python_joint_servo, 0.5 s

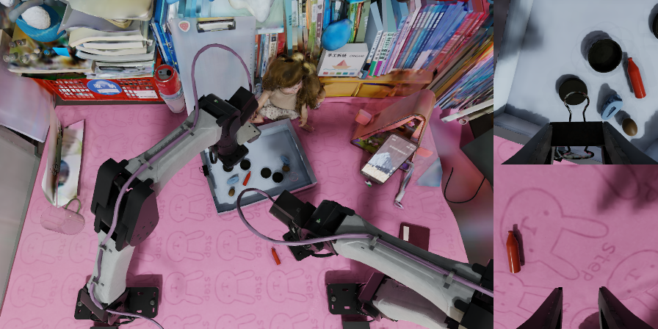R joints 50 80 47 -57 0 22, 134 -150 71, 0 -1 -100, 48 -88 1, 25. L joints -37 131 114 -70 0 11, 364 35 83, 4 -3 -100, -74 -67 -1, 31. Camera 48 -6 822, 37 -1 -93, -2 -100 0
right.servo_j([0.877, 1.393, 0.812, -1.001, 0.006, 0.375])
right.gripper.move(0.025)
left.servo_j([-0.647, 2.284, 1.992, -1.228, -0.003, 0.191])
left.gripper.move(0.031)

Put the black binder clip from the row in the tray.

right.servo_j([1.041, 1.486, 0.848, -0.931, 0.005, 0.630])
left.servo_j([-0.592, 2.508, 2.245, -1.310, -0.002, 0.170])
left.gripper.move(0.017)
